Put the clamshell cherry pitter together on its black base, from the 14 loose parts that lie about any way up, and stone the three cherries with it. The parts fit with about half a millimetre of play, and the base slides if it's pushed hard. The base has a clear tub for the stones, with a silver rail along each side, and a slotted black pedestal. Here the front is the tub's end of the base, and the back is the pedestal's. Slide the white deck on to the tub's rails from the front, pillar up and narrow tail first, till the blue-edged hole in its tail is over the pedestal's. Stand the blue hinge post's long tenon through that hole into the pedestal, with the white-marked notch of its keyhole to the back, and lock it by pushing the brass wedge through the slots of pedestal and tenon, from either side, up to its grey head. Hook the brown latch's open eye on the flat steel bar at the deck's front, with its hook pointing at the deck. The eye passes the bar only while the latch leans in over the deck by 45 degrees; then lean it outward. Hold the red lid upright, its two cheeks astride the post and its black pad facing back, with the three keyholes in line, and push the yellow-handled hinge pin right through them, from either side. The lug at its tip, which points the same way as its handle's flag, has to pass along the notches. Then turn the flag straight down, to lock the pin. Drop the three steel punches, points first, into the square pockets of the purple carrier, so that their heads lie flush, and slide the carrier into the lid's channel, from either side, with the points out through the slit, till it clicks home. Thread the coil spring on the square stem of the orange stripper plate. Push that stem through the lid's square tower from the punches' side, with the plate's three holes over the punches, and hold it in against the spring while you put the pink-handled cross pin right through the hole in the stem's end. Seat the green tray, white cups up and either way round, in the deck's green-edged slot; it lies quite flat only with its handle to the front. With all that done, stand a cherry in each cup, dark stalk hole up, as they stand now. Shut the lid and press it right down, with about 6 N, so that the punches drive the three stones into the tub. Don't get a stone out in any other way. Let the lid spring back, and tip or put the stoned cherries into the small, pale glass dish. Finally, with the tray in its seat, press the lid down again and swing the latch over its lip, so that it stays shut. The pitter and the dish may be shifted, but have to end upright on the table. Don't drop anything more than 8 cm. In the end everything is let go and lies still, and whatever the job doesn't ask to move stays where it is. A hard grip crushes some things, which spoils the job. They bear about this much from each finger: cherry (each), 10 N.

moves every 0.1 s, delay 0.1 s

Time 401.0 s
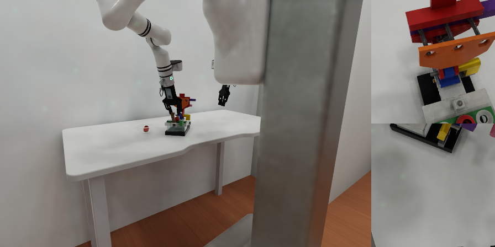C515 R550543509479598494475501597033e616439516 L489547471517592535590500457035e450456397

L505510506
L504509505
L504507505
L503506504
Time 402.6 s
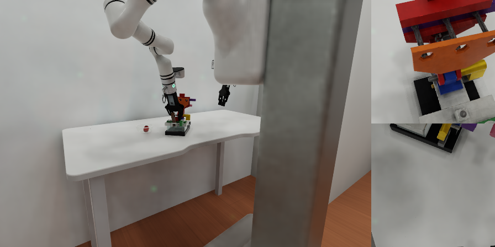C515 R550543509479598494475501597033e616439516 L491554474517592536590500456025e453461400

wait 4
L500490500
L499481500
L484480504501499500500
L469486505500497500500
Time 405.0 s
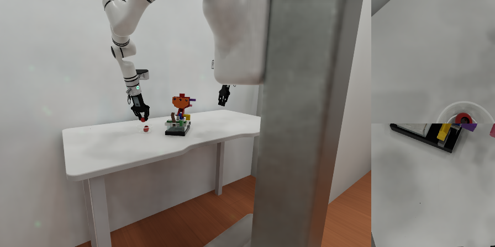C515 R550543509479598494475501597033e616439516 L449557481513592538595501467025e452459402

L495503502
L495504501500499500500
L496504502
L497502502
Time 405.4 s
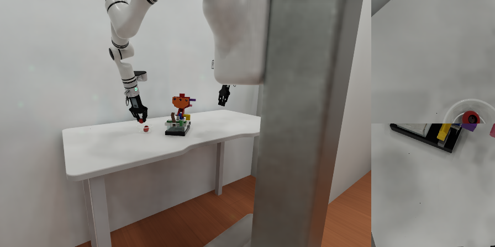C515 R550543509479598494475501597033e616439516 L446559481512592538595501468025e453460404

hold
hold
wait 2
L500504500
L500507500
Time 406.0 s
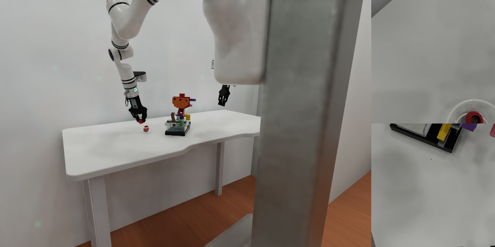C515 R550543509479598494475501597033e616439516 L446559482512592538595501468025e454460405

L501508500
L501505501
L501505501
L500506501
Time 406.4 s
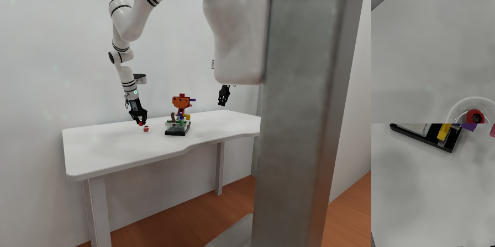C515 R550543509479598494475501597033e616439516 L446562481512592538595501468025e455462406

L501504501
L501504501
L500504501
L500503501
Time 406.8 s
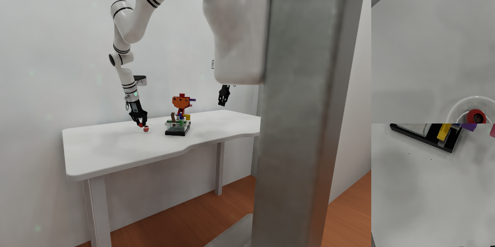C515 R550543509479598494475501597033e616439516 L447564481512592538595501468025e456463407

hold
hold
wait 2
L500500500500499500505
L500500500500499500505
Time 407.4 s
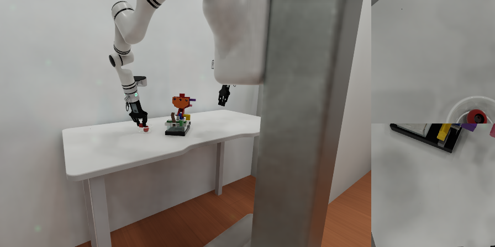C515 R550543509479598494475501597033e616439516 L447564482512591539595500469026e457463407

hold
L498501498
L499500499
L499500499
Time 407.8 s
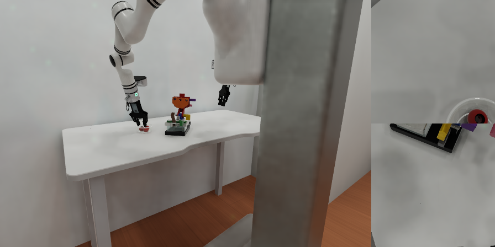C515 R550543509479598494475501597033e616439516 L447564482512591539595501469029e456463407

L499493497
L498487494
L495481491
L494479489
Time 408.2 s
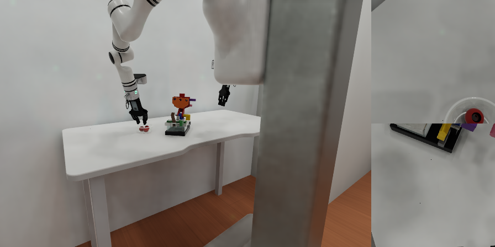C515 R550543509479598494475501597033e616439516 L447560480512591539595500469029e454461404

L495487493
L497496496
hold
hold
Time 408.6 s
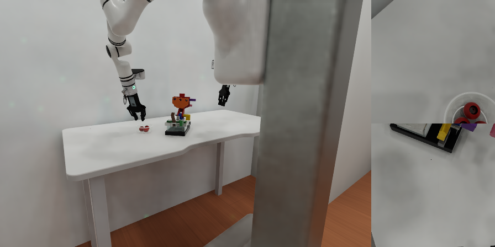C515 R550543509479598494475501597033e616439516 L445556478512591539595501469029e451458400

hold
hold
L509492502499500500509
L518484504498499500509
L527473510497499501505
